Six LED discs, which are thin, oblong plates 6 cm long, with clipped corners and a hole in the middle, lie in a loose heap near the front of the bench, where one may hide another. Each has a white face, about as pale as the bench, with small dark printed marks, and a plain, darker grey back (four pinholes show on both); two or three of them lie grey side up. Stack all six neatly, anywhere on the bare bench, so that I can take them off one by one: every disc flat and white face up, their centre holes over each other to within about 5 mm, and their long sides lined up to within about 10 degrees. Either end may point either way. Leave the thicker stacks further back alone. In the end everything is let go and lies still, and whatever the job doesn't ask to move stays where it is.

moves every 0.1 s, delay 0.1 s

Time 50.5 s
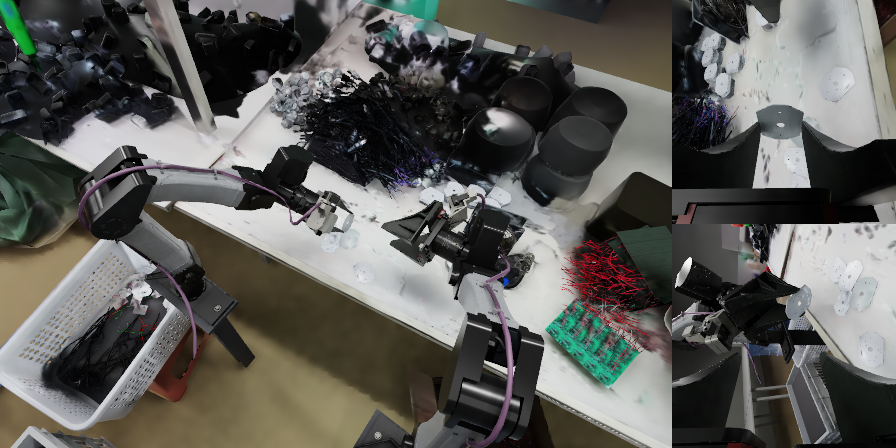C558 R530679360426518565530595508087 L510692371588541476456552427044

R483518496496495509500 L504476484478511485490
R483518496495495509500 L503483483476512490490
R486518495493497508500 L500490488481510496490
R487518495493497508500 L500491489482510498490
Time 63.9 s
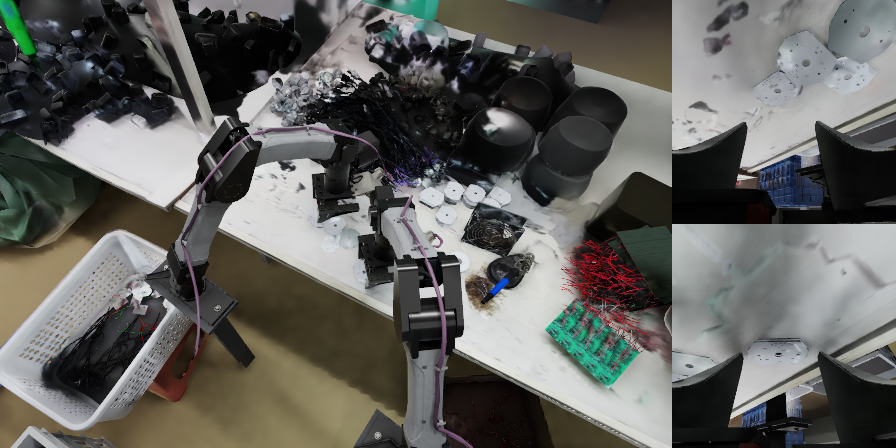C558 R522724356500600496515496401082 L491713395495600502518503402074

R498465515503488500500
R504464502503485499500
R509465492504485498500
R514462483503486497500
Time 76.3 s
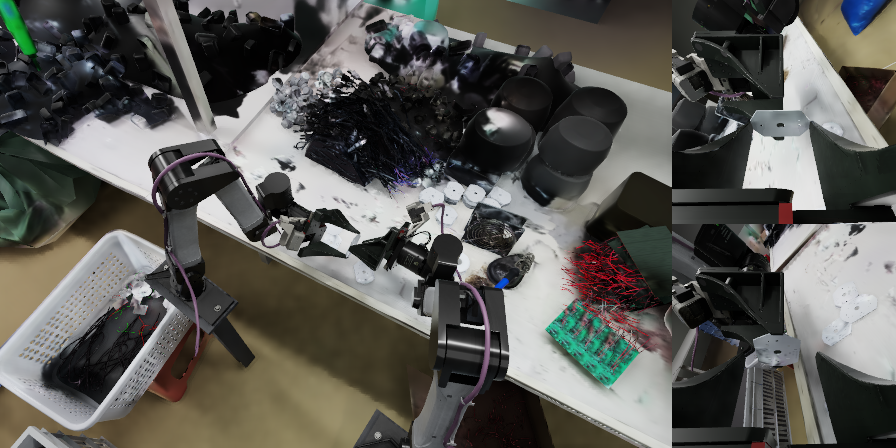C558 R513694361419503558542572555077 L511694357581499442459569441061

R494500502
R494500501
R494500501
R494500501
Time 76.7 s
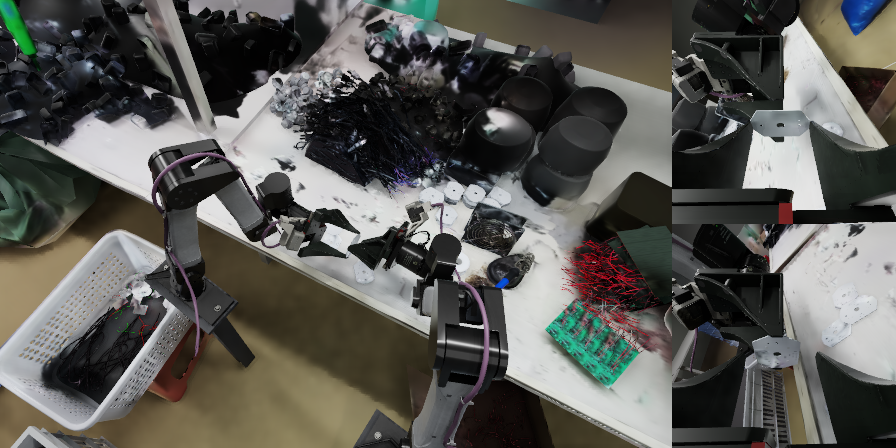C558 R513693361419503559542572555077 L511693357581499442459569441061

R495500501
R498500500
hold
hold
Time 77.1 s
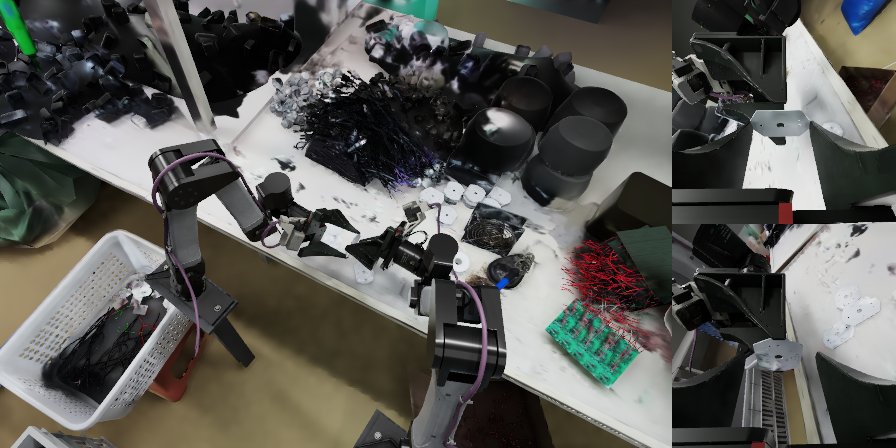C558 R512694361419503559542572555077 L511693357581499442459569441061

hold
R500500500500500500463
R500500500500500500463
R500500500500500500479
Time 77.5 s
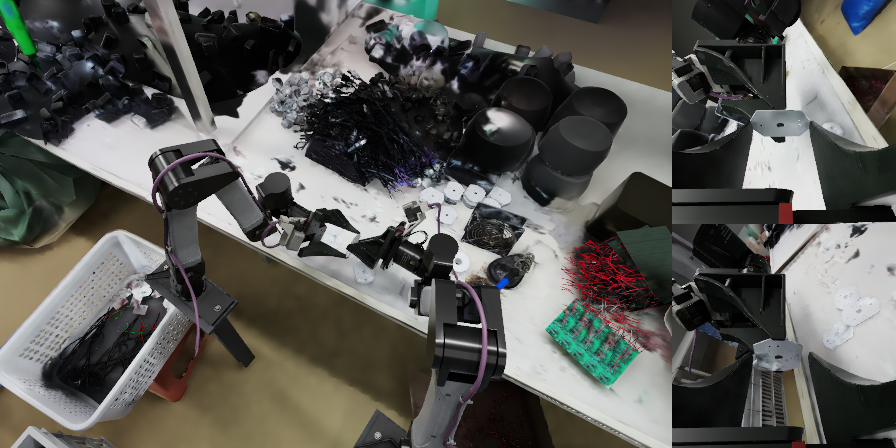C558 R512693361419503559542571556054 L511694357581499442459569441061

R500501500499500500493
R500501500499500500493
R500501500500500500493
L500500500501500500520
L500500499501500500520
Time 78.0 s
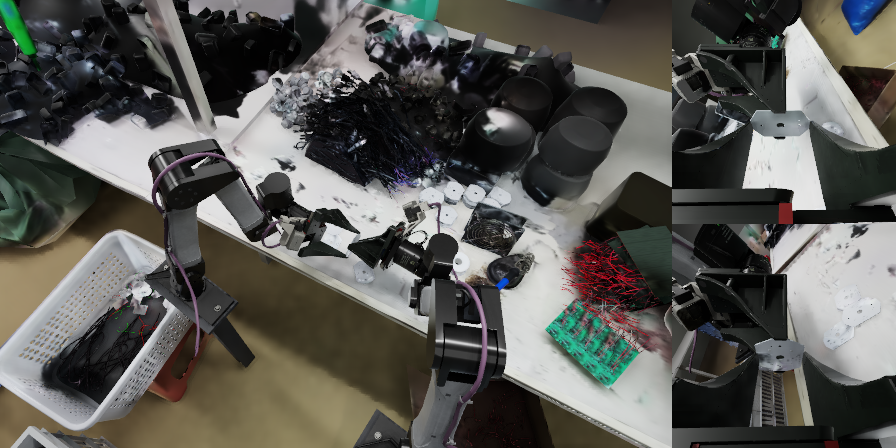C558 R512693361419502558542571556047 L511694357581499442459569441063

L500500499501500500514
hold
hold
hold
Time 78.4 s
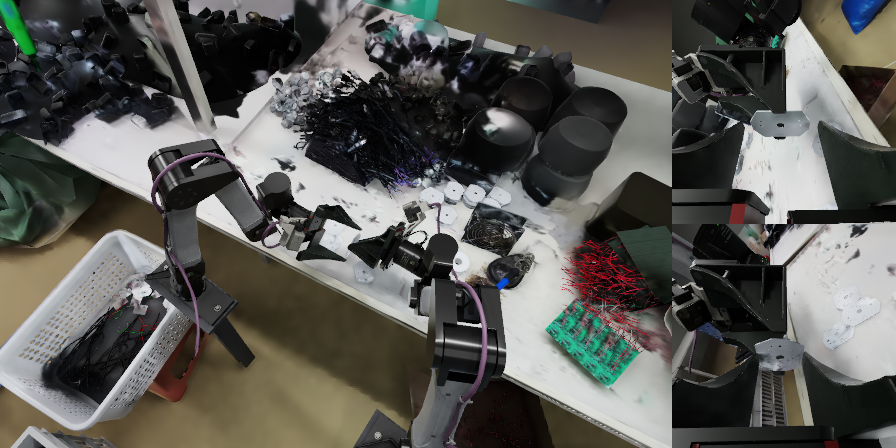C558 R512694361419503559542572556047 L511694357581499442459569441080

R504500497501501499490 L494500505499499501500
R508500495501503498490 L487502510498498503500
R511501493503506493490 L480505517494494509495
R513502490504510489490 L476507519490491514495
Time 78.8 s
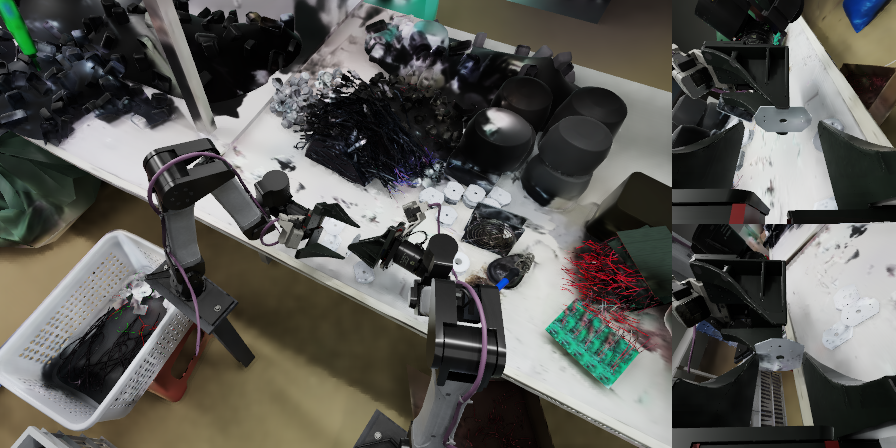C558 R512695361419504559543572555047 L509694359583501444458567439079

R515497492506511484490 L477504519491490515500
R517494496507512481490 L480503519491490514500
R516496498506510479490 L483503520493490514500
R515499498504509478490 L487503522494489515500
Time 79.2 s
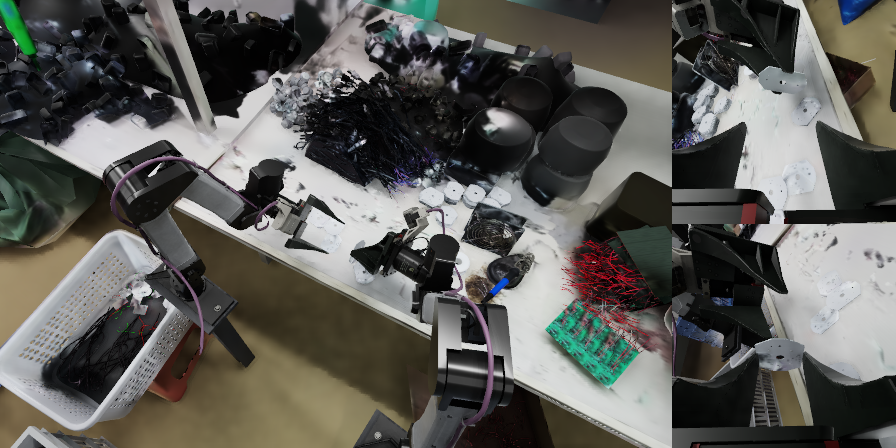C558 R514696358426516566557567547047 L500697364587512452452545425076

R514501499502507478490 L491498524497489514500
R512498502502505478490 L494495527499489513500
R510493506502503479490 L494497527499489514500
R509490508501502479490 L494499528499489515500
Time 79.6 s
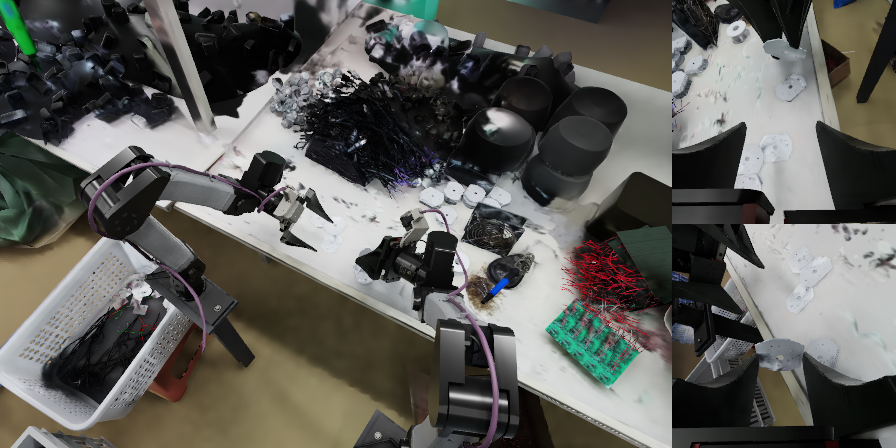C558 R518702356436537567572559536047 L495700368587527458452524416076

R508490508499502480490 L493499527499488516500
R508492508499501480490 L493499528499488516500
R508492509498501481490 L493500528499488517500
R508493509496501482490 L492502528499488518500
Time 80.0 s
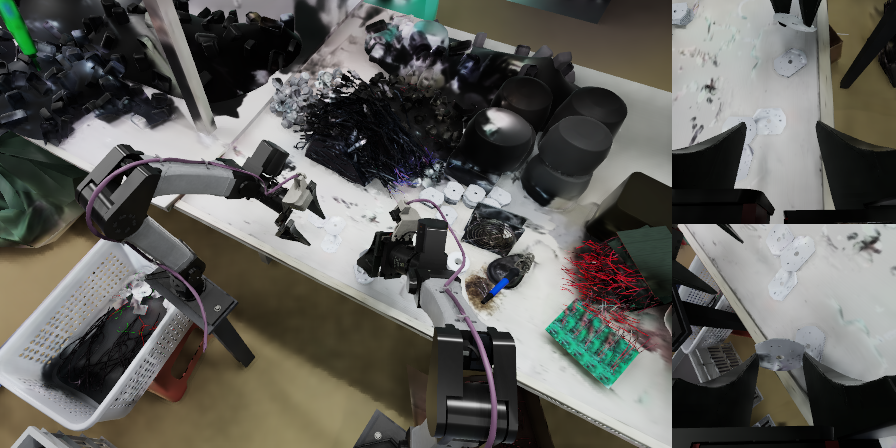C558 R519704356445556562583548530047 L491701373583543465458507409076

R507495509495500483490 L492505527499488519500
R506501508493500484490 L490509527498487521500
R506506506490500484490 L489510526497486522500
R505507505489500485490 L489510527497485522500
